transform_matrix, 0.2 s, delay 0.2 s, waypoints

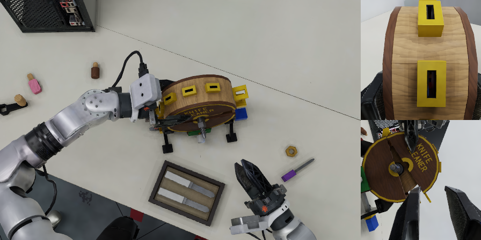R 288 -92 180, 52 84 17, 13 -27 95, 23. L 369 63 178, 50 -82 -27, -85 -52 1, 62. Camera 105 -38 942, 28 11 -95, 37 -93 0
right matrix: -0.844 0.132 0.519 0.288 0.472 -0.275 0.838 -0.092 0.253 0.952 0.170 0.180; gripper: 0.023
left matrix: 0.145 -0.853 0.501 0.369 -0.227 -0.522 -0.822 0.063 0.963 0.006 -0.270 0.178; gripper: 0.062

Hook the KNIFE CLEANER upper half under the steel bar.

right matrix: -0.847 0.131 0.515 0.287 0.470 -0.271 0.840 -0.092 0.249 0.954 0.168 0.179; gripper: 0.024
left matrix: 0.196 -0.848 0.492 0.372 -0.294 -0.530 -0.796 0.062 0.936 0.011 -0.353 0.176; gripper: 0.022
